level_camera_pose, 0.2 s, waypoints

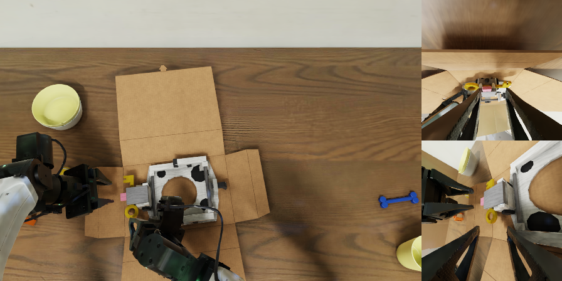R -155 763 103, -61 57 55, 72 69 8, 45. L -235 752 169, 48 87 15, -19 -6 98, 40. Camera 818, 0 93 37, 100 0 0
R461691276439557555572569508045 L441688292548587515481494598040

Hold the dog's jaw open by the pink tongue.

R461690276438556555571570509046 L444690291548587511484497599040
